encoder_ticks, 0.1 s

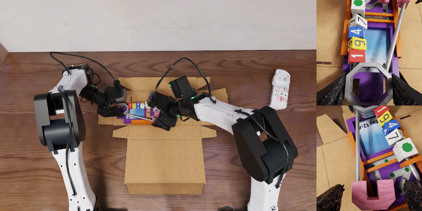R joints 30 116 73 -16 -29 -34, 373 52 59, 17 63 -76, 95 -30 -5, 72. L joints 6 133 100 -69 42 98, 412 195 47, -5 -67 -74, -100 -3 9, 52. Camera -13 41 818, 50 1 -87, 0 -100 -1
2394,3363,2884,1864,1722,1665,72,2122,3558,3191,1261,2524,3161,52

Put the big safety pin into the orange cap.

2396,3372,2892,1850,1728,1672,73,2122,3558,3191,1262,2524,3161,11
